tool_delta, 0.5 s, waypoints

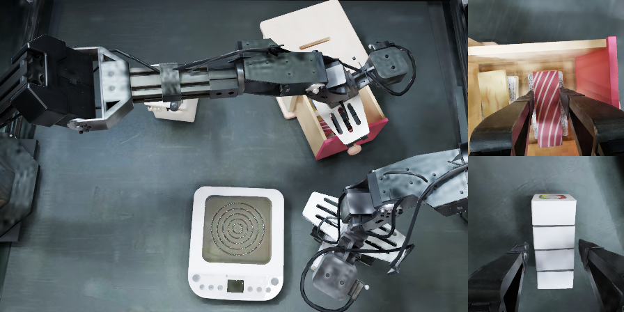R 163 743 112, -9 98 -17, -87 0 49, 46. L 191 720 331, 44 89 12, 35 -4 -94, 25. Camera 777, -1 94 34, 100 1 0

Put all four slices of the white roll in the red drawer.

R500500500500500500454 L514500478500502500507
